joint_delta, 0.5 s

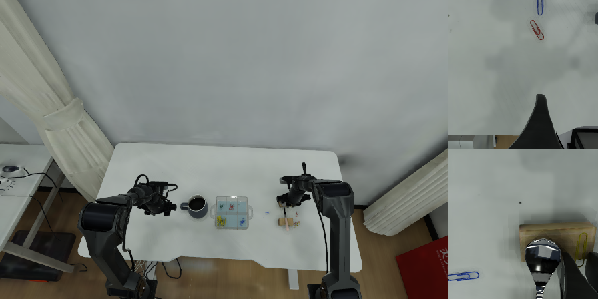R joints 5 140 -74 -1 29 3, 385 -264 29, 0 0 -100, 9 -100 0, 17. L joints -3 103 -45 4 30 -8, 285 290 143, 6 0 -100, -1 -100 0, 50. Camera -84 10 1135, 57 3 -82, 4 -100 -1

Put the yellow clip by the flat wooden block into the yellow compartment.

R499507506498481501483 L500500500500500500501
